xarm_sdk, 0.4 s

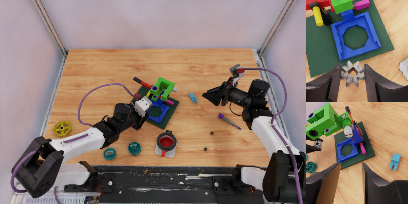R 322 -184 214, 60 78 -17, 68 -61 -40, 37. L 276 88 103, 66 -58 -48, -70 -70 -14, 37. Camera -172 22 954, 52 2 -86, 1 -100 -2
right.set_servo_cartesian([321.5, -183.7, 213.9, -112.8, -64.2, -16.8])
right.set_gripper_position(359)
left.set_servo_cartesian([275.5, 87.5, 103.4, -163.4, -60.2, -59.9])
left.set_gripper_position(357)

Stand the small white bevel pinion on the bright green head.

right.set_servo_cartesian([321.4, -183.6, 213.8, -112.8, -64.1, -16.7])
right.set_gripper_position(370)
left.set_servo_cartesian([297.0, 54.6, 182.0, -179.2, -77.1, -27.5])
left.set_gripper_position(226)
